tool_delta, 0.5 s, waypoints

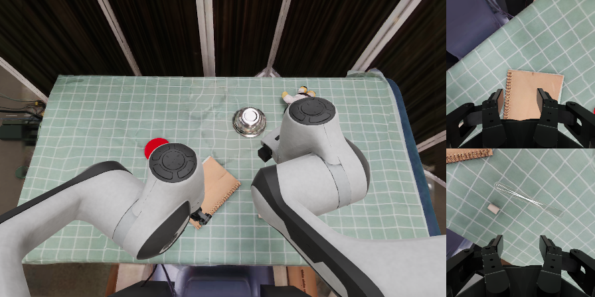R 183 648 138, 14 98 -17, 79 0 61, 50. L -90 662 82, -6 99 -9, -80 1 60, 46. Camera 826, 0 93 37, 100 0 0

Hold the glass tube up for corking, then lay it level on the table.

R531504555474490404497 L487494517496503521501
